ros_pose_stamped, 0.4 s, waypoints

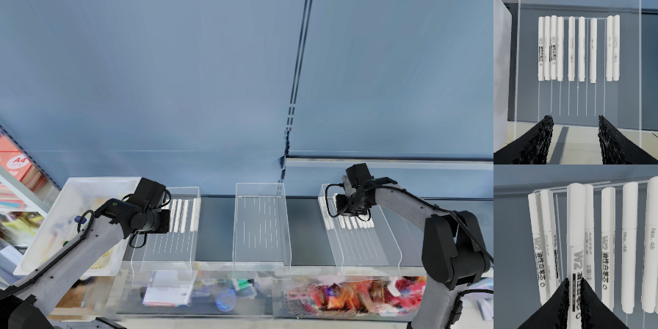R 422 -297 55, 25 13 -96, -2 -99 -14, 12. L 313 319 159, 41 3 -91, 5 -100 -1, 44. Camera -67 38 890, 65 1 -76, 1 -100 -1
right_pose: {position: {x: 0.4223, y: -0.2975, z: 0.0545}, orientation: {x: -0.990, y: 0.019, z: -0.127, w: 0.066}}
right_gripper: {position: 0.0118}
left_pose: {position: {x: 0.3132, y: 0.3192, z: 0.1591}, orientation: {x: -0.977, y: -0.024, z: -0.210, w: 0.008}}
left_gripper: {position: 0.0443}

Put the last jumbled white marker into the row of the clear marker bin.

right_pose: {position: {x: 0.4329, y: -0.2865, z: 0.0494}, orientation: {x: -0.983, y: -0.016, z: -0.150, w: 0.104}}
right_gripper: {position: 0.0050}
left_pose: {position: {x: 0.3130, y: 0.3195, z: 0.1593}, orientation: {x: -0.977, y: -0.024, z: -0.210, w: 0.008}}
left_gripper: {position: 0.0448}
